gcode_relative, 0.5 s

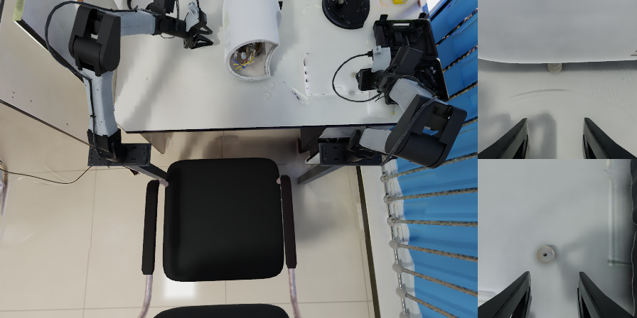R 278 -456 48, 63 6 -77, 13 -99 2, 41. L 433 96 48, 8 -86 -50, -100 -9 -1, 44. Camera -209 -15 879, 22 0 -98, 0 -100 0

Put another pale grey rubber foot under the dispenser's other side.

T1 G91 G1 X0.0 Y0.2 Z-0.4 A0.3 B0.0 C0.0 S42.2
T2 G91 G1 X0.0 Y0.0 Z0.0 A0.0 B0.0 C0.0 S44.8
